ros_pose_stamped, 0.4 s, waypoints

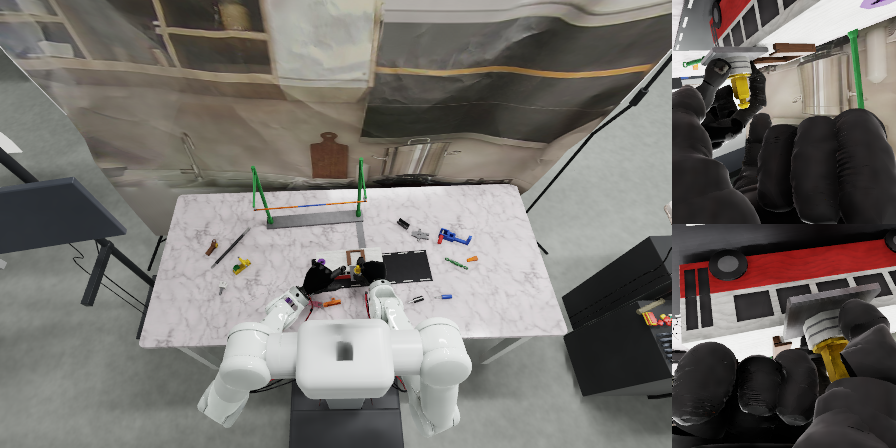R 386 -60 108, 25 71 -66, -93 37 4, 29, tips 1 -141 199, -8 -167 189, -12 -132 120, 20 -127 119, 24 -145 107. L 347 10 145, 12 -79 -60, 83 -25 50, 46, tips -26 129 213, -15 179 199, -15 134 118, 3 130 109, 11 131 104. Camera -185 2 1382, 52 1 -85, -2 -100 -2
right_pose: {position: {x: 0.3856, y: -0.0597, z: 0.1083}, orientation: {x: -0.503, y: 0.761, z: 0.247, w: 0.329}}
right_gripper: {position: 0.0286}
right_thumb: {thumb_x: 0.0009, thumb_y: -0.1406, thumb_z: 0.1995}
right_index: {index_x: -0.0079, index_y: -0.1669, index_z: 0.1886}
right_middle: {middle_x: -0.0117, middle_y: -0.1321, middle_z: 0.1202}
right_ring: {ring_x: 0.0200, ring_y: -0.1271, ring_z: 0.1194}
right_little: {little_x: 0.0241, little_y: -0.1446, little_z: 0.1071}
left_pose: {position: {x: 0.3473, y: 0.0105, z: 0.1451}, orientation: {x: 0.774, y: 0.446, z: -0.162, w: 0.419}}
left_gripper: {position: 0.0462}
left_thumb: {thumb_x: -0.0257, thumb_y: 0.1292, thumb_z: 0.2128}
left_index: {index_x: -0.0148, index_y: 0.1794, index_z: 0.1986}
left_middle: {middle_x: -0.0148, middle_y: 0.1344, middle_z: 0.1180}
left_ring: {ring_x: 0.0033, ring_y: 0.1302, ring_z: 0.1095}
left_little: {little_x: 0.0111, little_y: 0.1313, little_z: 0.1043}

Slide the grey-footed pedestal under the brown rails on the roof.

right_pose: {position: {x: 0.3950, y: -0.0593, z: 0.1067}, orientation: {x: -0.502, y: 0.761, z: 0.247, w: 0.330}}
right_gripper: {position: 0.0000}
right_thumb: {thumb_x: 0.0007, thumb_y: -0.1405, thumb_z: 0.1996}
right_index: {index_x: -0.0079, index_y: -0.1670, index_z: 0.1886}
left_pose: {position: {x: 0.3473, y: 0.0102, z: 0.1453}, orientation: {x: 0.774, y: 0.446, z: -0.162, w: 0.419}}
left_gripper: {position: 0.0485}
left_thumb: {thumb_x: -0.0256, thumb_y: 0.1294, thumb_z: 0.2128}
left_index: {index_x: -0.0147, index_y: 0.1792, index_z: 0.1986}
